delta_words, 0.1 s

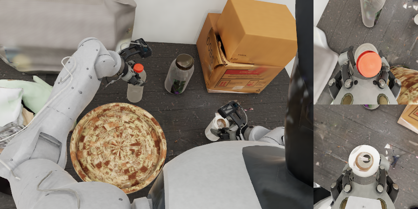R 370 757 389, -39 73 55, 82 0 58, 62. L 37 680 539, 54 75 38, 57 0 -82, 64. Camera 855, 14 84 52, 99 -16 0

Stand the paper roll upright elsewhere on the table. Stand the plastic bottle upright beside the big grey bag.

R right 57 down 3 near 16 cw 1 tipright 1 close 40 L left 50 down 1 away 1 ccw 2 tipleft 1 close 40
